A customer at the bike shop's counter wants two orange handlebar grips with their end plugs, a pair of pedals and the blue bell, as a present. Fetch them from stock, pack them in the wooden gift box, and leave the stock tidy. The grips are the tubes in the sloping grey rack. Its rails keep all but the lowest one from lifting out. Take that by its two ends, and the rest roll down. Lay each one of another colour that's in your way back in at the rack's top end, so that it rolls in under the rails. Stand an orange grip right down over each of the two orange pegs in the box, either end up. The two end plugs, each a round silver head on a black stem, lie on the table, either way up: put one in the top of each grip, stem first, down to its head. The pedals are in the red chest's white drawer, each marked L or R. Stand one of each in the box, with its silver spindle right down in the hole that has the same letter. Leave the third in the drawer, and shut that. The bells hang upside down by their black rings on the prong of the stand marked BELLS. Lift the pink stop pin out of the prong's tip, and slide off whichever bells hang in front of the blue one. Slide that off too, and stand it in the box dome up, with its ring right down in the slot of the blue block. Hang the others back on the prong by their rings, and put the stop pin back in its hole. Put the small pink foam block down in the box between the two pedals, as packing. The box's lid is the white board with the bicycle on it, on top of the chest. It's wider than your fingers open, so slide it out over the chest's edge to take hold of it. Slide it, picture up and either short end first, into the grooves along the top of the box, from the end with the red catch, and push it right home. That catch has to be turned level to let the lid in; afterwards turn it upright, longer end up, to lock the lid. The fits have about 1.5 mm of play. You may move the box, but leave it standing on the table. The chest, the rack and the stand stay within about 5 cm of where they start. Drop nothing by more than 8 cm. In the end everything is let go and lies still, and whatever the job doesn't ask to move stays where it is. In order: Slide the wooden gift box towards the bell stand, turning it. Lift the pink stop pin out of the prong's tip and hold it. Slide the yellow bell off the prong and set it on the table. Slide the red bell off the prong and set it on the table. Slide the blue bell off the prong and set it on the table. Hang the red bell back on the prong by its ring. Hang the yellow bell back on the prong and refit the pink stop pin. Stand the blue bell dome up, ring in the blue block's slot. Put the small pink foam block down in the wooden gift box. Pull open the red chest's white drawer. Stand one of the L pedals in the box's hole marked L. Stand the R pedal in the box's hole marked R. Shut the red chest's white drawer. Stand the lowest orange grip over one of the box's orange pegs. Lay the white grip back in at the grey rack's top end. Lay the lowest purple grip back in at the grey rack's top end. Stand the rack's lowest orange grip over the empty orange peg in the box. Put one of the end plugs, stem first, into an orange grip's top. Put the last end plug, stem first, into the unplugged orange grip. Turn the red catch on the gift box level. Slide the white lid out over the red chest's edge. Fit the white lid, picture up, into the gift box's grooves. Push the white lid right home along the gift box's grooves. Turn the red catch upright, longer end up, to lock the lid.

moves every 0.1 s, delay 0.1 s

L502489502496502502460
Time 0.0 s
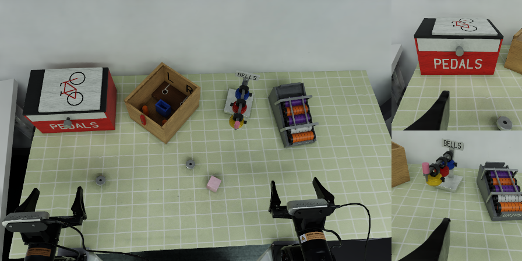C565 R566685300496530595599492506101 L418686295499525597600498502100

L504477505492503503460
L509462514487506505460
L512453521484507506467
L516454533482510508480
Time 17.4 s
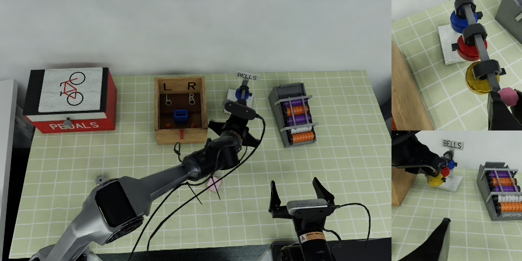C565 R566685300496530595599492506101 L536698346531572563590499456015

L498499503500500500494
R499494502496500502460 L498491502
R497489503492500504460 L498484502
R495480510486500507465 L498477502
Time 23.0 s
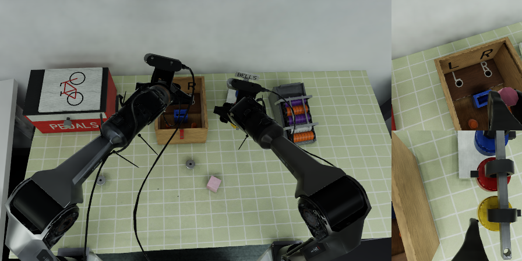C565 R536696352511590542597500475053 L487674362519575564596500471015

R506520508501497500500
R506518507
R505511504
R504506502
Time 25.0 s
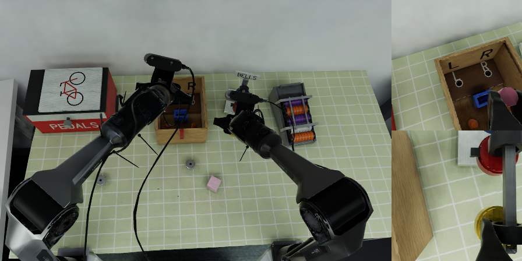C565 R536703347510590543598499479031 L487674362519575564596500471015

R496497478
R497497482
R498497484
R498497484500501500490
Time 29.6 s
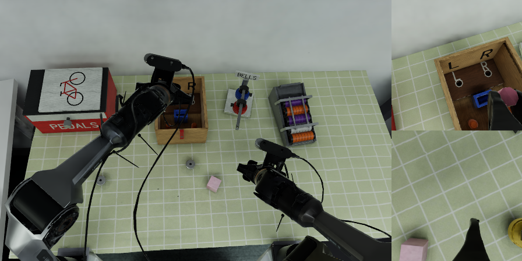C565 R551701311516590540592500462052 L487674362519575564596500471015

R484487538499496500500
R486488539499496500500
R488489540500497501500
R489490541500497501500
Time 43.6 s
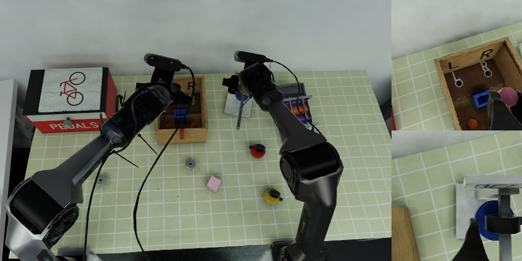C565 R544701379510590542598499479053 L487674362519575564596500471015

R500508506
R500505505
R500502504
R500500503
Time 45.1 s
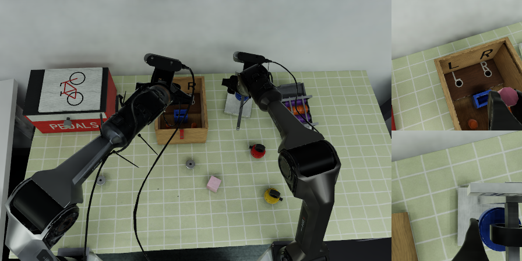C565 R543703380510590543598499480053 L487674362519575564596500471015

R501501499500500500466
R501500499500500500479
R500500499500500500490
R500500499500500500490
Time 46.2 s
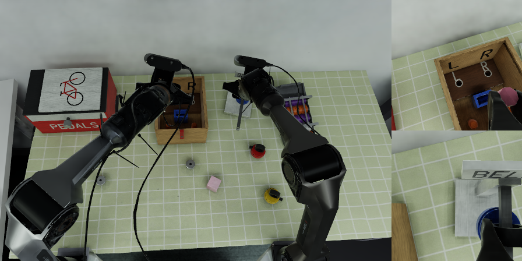C565 R544702377510590543598499480030 L487674362519575564596500471014

R491499470
R491498470
R491498471
R492497471500500501490
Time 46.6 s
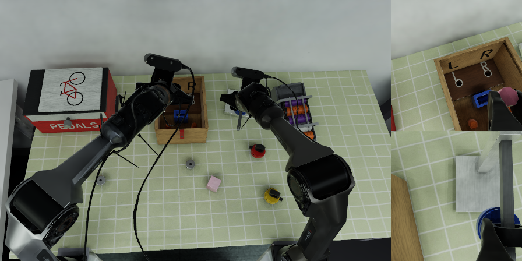C565 R541703366510590543598499480030 L487674362519575564596500471014

R492498471
R491498470
R491498470
R491498471
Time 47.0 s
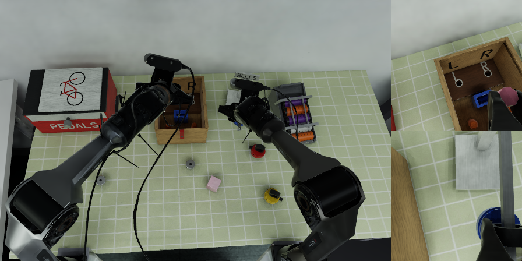C565 R540703356510590543598499480030 L487674362519575564596500471014

R491497471
R491497471
R491497471500500500490
R491497472
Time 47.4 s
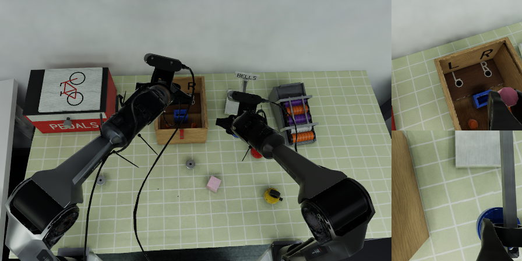C565 R538703347510590543598499480030 L487674362519575564596500471014

R492496477
R495497480
R496497483
R498497484
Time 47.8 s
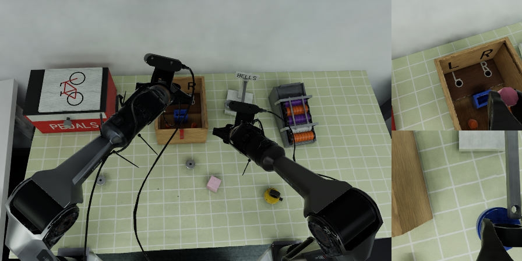C565 R535703340509590543598500480030 L487674362519575564596500471014

R506494483500505499490
R515490482500508499490
R528490480501513499490
R537491479501517499490
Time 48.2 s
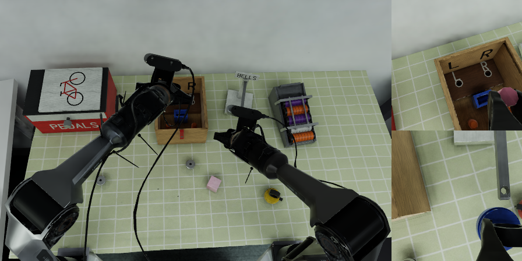C565 R537701335510589544597500476030 L487674362519575564596500471014

R534493483500515499490
R537497484500517499490
R539500484500518499490
R534501486500516499490
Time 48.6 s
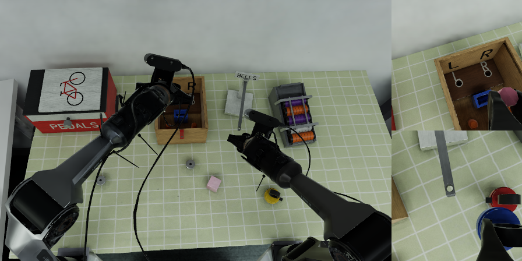C565 R547700331517589542592501460030 L487674362519575564596500471014

R536504485500517499490
R538506484500518499490
R532506486500515499490
R533508486500516499490
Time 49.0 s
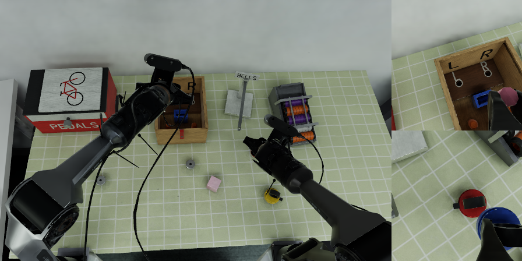C565 R558702326525589538583501444030 L487674362519575564596500471014

R535511486500518499490
R529509489500515499490
R529512490500516500490
R530515491500517501490
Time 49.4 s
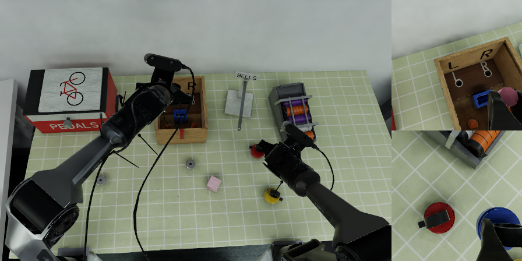C565 R569706322533589532572499430030 L487674362519575564596500471014

R530521493499517501490
R528525494498516501490
R518526497498510500490
R510525498499506500490
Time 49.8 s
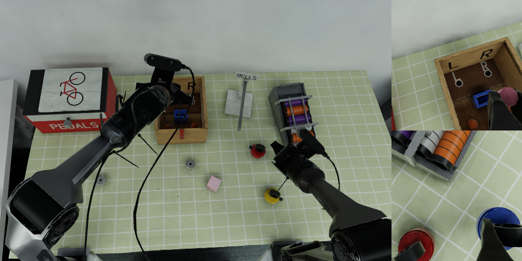C565 R578712321536590526558500419030 L487674362519575564596500471014

R505521499
R503516499
R502510499
R502505498
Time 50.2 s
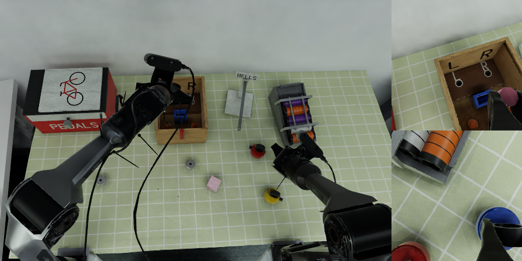C565 R579718321536590525556501417030 L487674362519575564596500471014

R502503498
R502503497
R502503497498501499524
R501503497498501499524
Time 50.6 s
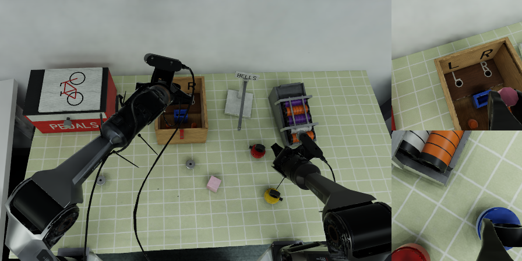C565 R579718321536590526556501417033 L487674362519575564596500471014

R502502497498501499517
R502502497
R501501497
R501501497
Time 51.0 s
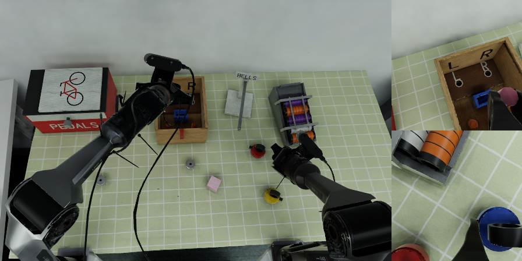C565 R579719321536590525556501417053 L487674362519575564596500471014

R502501497
R497490494
R492478491
R484471496500494498500
R477468504502488497500
R473473511504482496500
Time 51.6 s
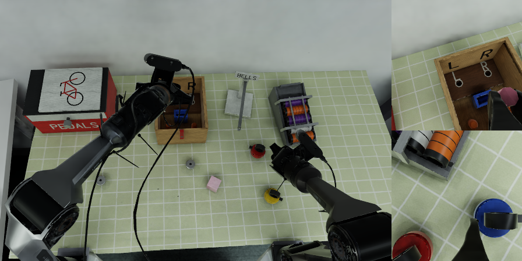C565 R577714320536590526557501418053 L487674362519575564596500471014

R473477515505479495500
R472481517505478495500
R472483518505477494500
R479488514504484496500
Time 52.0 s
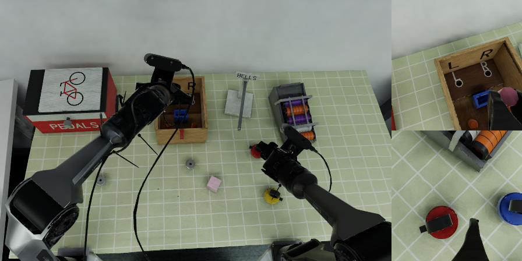C565 R568708324532587537573502432053 L487674362519575564596500471014

R480492512504486497500
R480496511503486498500
R480497511502487498500
R483501509501489498500
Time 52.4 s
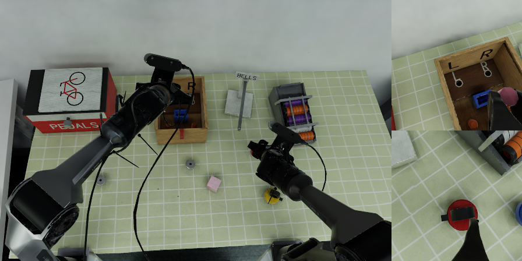C565 R562706327529584545584501445053 L487674362519575564596500471014

R487504506500491499500
R489505505499493499500
R490506504499494499500
R493505503499495498500 L500500500499499500504
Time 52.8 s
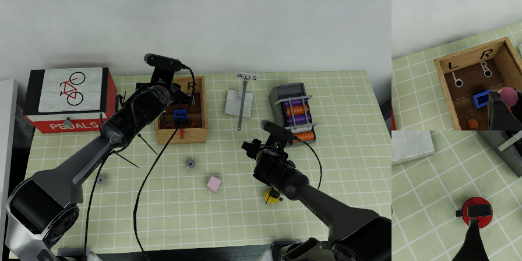C565 R557707329524584549589501455053 L487674362519575564596500471014

R493505503499495499500 L500500500499499500490
R493506502498496499500 L500500500500499500495
R494507502498496499500 L499501500500500500495
R496505501499497499500 L500502499499500500495
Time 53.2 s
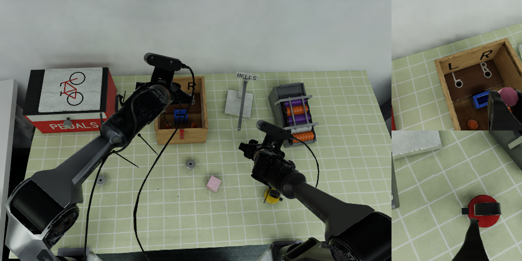C565 R555708330522584549591500459053 L487673362519575564596500472014

R497502501 L500502499
L499502500
L499502500
hold
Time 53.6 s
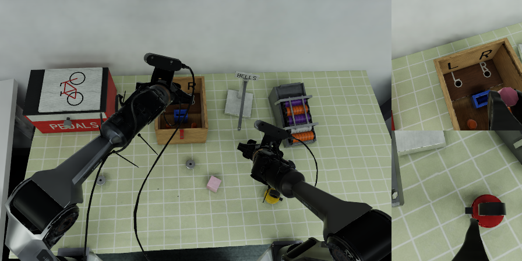C565 R555709330521584549592501460053 L487673362519575564596500472014

hold
hold
hold
hold
hold
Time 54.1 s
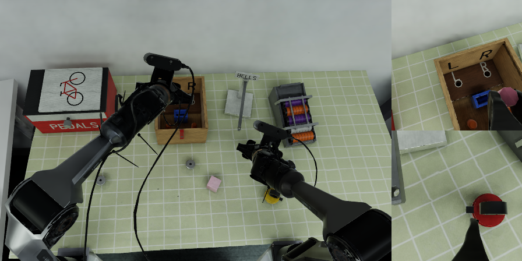C565 R554709330521585549592500461053 L487673362519575564596500472014

hold
R501506504
R503512509
R504516511
R505516512
R505515511
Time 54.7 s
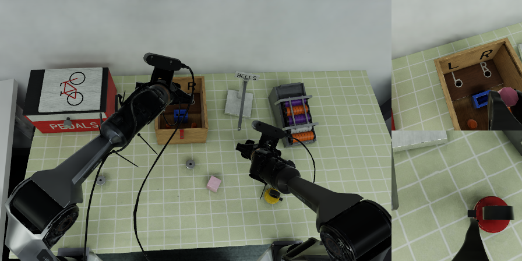C565 R555713332521585549593499462053 L487673362519575564596500472014

R506514510
R505511508
R505509506
R504505504
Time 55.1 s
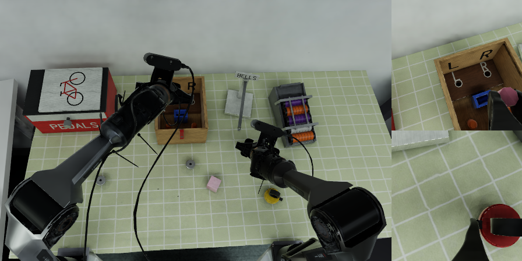C565 R555718335520585549593499463053 L487673362519575564596500472014

R503502502
R503500501
R503500500
R503500500500502500466
